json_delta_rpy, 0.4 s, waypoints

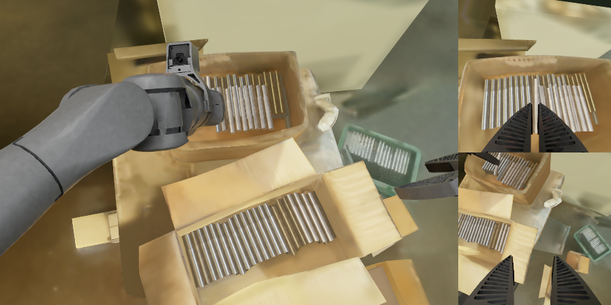R 498 -355 922, 14 28 -95, 50 -85 -17, 71. L 712 -29 812, 43 -20 -88, -8 -98 18, 10. Base. Camera 375 -15 1508, 31 -6 -95, -10 -99 3

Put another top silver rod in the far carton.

{"right": {"position": {"x": 0.5, "y": 0.2, "z": 0.0}, "rotation": {"roll": -0.1, "pitch": 0.2, "yaw": 0.0}, "grip": 0.60}, "left": {"position": {"x": 1.9, "y": -6.5, "z": -6.1}, "rotation": {"roll": 0.2, "pitch": -0.1, "yaw": 0.0}, "grip": 0.21}}
